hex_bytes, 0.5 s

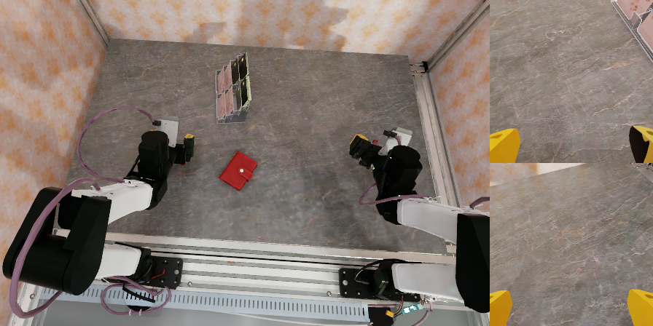R 379 701 346, 14 43 89, 96 15 -22, 81. L -199 714 371, 4 52 86, 99 9 -10, 76. Camera 780, 1 93 37, 100 -1 0

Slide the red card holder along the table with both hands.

71F5746788376DF93488B83E926773556702B65901
